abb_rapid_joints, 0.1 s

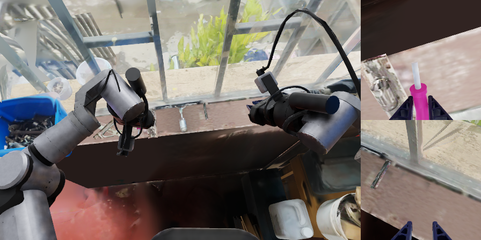R joints -74 -83 58 -109 -85 50 -72, 499 -204 146, 56 36 -75, 53 -85 0, 21. L joints -77 47 -53 -80 74 92 -128, 475 153 43, 7 1 -100, 18 98 2, 16. Camera 151 0 850, 39 2 -92, 0 -100 -2
T_ROB_R: MoveAbsJ [-73.8,-83.5,57.7,-109.4,-84.9,50.1,-72.4], vmax, fine, tool0;
T_ROB_R: g_MoveTo 20.8;
T_ROB_L: MoveAbsJ [-76.8,46.9,-52.9,-80.1,73.6,91.5,-128.3], vmax, fine, tool0;
T_ROB_L: g_MoveTo 16.1;

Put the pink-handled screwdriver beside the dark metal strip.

T_ROB_R: g_MoveTo 21.7;
T_ROB_L: MoveAbsJ [-78.0,46.1,-54.2,-80.9,73.5,90.8,-120.9], vmax, fine, tool0;
T_ROB_L: g_MoveTo 13.0;
